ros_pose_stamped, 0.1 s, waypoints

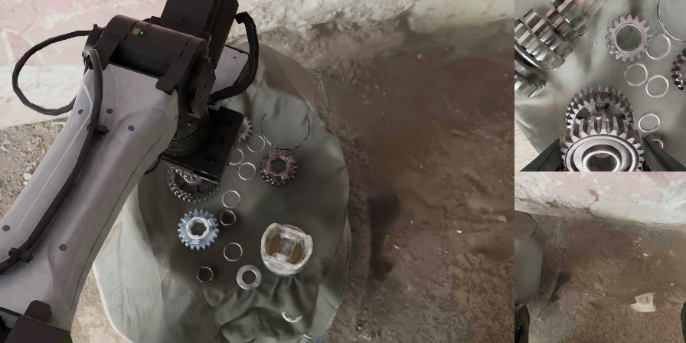R 280 -353 304, 49 0 -87, 1 -100 1, 98. L 344 45 68, 6 -6 -100, -65 -76 1, 49. Camera 92 60 764, 29 -10 -95, -33 -95 0
right_pose: {position: {x: 0.2800, y: -0.3526, z: 0.3040}, orientation: {x: 0.967, y: 0.003, z: 0.254, w: 0.002}}
right_gripper: {position: 0.0981}
left_pose: {position: {x: 0.3439, y: 0.0445, z: 0.0684}, orientation: {x: 0.938, y: -0.343, z: 0.038, w: 0.017}}
left_gripper: {position: 0.0487}

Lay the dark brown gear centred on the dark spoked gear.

right_pose: {position: {x: 0.2798, y: -0.3525, z: 0.3040}, orientation: {x: 0.967, y: 0.003, z: 0.254, w: 0.002}}
right_gripper: {position: 0.0982}
left_pose: {position: {x: 0.3400, y: 0.0481, z: 0.0595}, orientation: {x: 0.936, y: -0.352, z: 0.020, w: 0.015}}
left_gripper: {position: 0.0376}
